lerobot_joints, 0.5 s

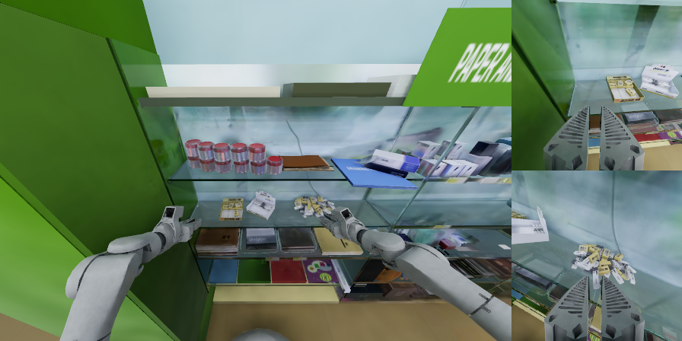R joints -75 -52 3 -118 33 -29 -2, 584 -331 47, 84 13 -53, 32 -91 27, 28. L joints 72 8 -17 -145 -1 69 -22, 521 302 98, 81 -8 -59, -10 -99 0, 25. Base. Camera 58 25 638, 87 0 -50, -1 -100 0
{"right_j1.pos": -74.6, "right_j2.pos": -52.0, "right_j3.pos": 3.0, "right_j4.pos": -117.7, "right_j5.pos": 32.8, "right_j6.pos": -29.2, "right_j7.pos": -1.9, "right_grip.pos": 24, "left_j1.pos": 72.1, "left_j2.pos": 8.1, "left_j3.pos": -16.5, "left_j4.pos": -144.8, "left_j5.pos": -0.8, "left_j6.pos": 69.1, "left_j7.pos": -21.9, "left_grip.pos": 21, "forward.pos": 0.0, "left.pos": 0.0, "turn_left.pos": 0.0}

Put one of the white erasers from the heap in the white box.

{"right_j1.pos": -66.2, "right_j2.pos": -50.3, "right_j3.pos": -4.1, "right_j4.pos": -110.9, "right_j5.pos": 31.2, "right_j6.pos": -28.4, "right_j7.pos": -0.6, "right_grip.pos": 29, "left_j1.pos": 72.1, "left_j2.pos": 8.1, "left_j3.pos": -16.5, "left_j4.pos": -144.8, "left_j5.pos": -0.8, "left_j6.pos": 69.1, "left_j7.pos": -21.9, "left_grip.pos": 21, "forward.pos": 0.0, "left.pos": 0.0, "turn_left.pos": 0.0}
